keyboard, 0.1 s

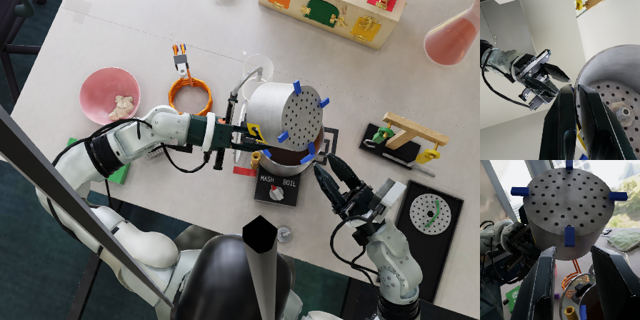R 136 662 125, -61 -22 76, 66 38 65, 25. L 44 685 166, 97 23 -13, 19 -27 95, 5. Camera 936, 0 98 20, 100 0 0

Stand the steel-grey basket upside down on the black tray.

R> a3 r2 w3 x1 L> x5
